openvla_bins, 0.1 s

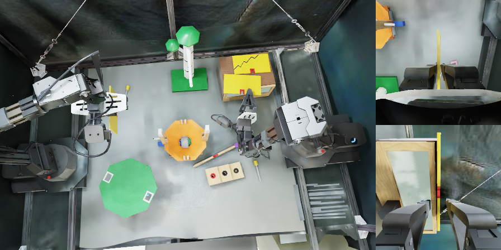R 229 -121 985, 7 -96 28, -2 -28 -96, 23. L -240 -38 813, 0 28 96, -100 7 -2, 4. Camera 1019, -1 -28 -96

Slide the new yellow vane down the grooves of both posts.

128 128 128 128 128 128 101 128 128 128 128 128 128 0
